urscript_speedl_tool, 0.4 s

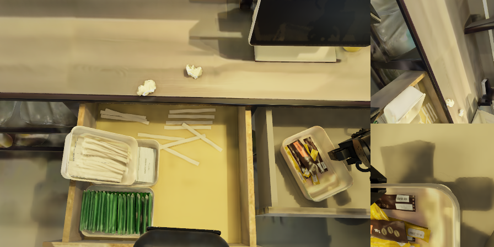R 495 1039 233, -18 98 8, -91 -14 -40, 4. L -540 706 131, 41 59 70, 86 2 -52, 105. Camera 904, 0 95 31, 100 0 0

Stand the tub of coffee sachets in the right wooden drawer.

speedl(in_tool([0.003, -0.001, 0.010, -0.01, -0.01, 0.01]), a=5) # right
rq_move(255) # right
speedl(in_tool([0.000, 0.000, 0.000, 0.00, 0.00, 0.00]), a=5) # left
rq_move(0) # left
